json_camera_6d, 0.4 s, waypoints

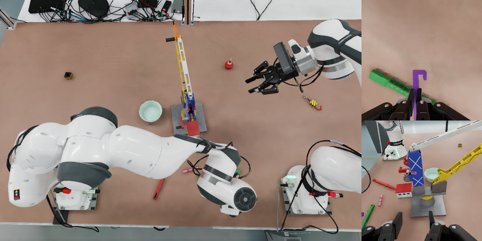R 278 -139 866, -79 34 51, -12 -90 43, 45. L 191 273 969, 2 14 99, -83 55 -6, 8. Camera 1060, -3 -38 -93
{"right": {"position": [0.278, -0.139, 0.866], "rotation": [-0.600, -0.281, -0.749, -0.115, -0.896, 0.428], "gripper": 0.045}, "left": {"position": [0.191, 0.273, 0.969], "rotation": [0.558, 0.820, -0.128, -0.830, 0.554, -0.064], "gripper": 0.008}}

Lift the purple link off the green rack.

{"right": {"position": [0.278, -0.139, 0.866], "rotation": [-0.600, -0.281, -0.749, -0.116, -0.896, 0.428], "gripper": 0.046}, "left": {"position": [0.154, 0.282, 0.957], "rotation": [0.944, 0.317, -0.092, -0.330, 0.901, -0.282], "gripper": 0.000}}
